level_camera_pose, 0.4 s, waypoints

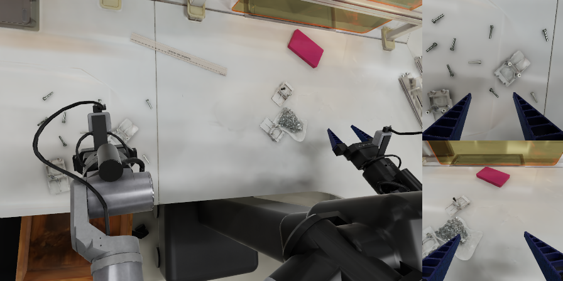R 765 747 130, -15 57 81, 99 3 16, 103. L 40 776 48, 0 93 37, 99 -6 14, 67. Camera 866, 38 92 9, 93 -38 0
R691687282485557581599503516103 L510694262500593537599494514067

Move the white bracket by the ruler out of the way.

L485696248500600506597499523066
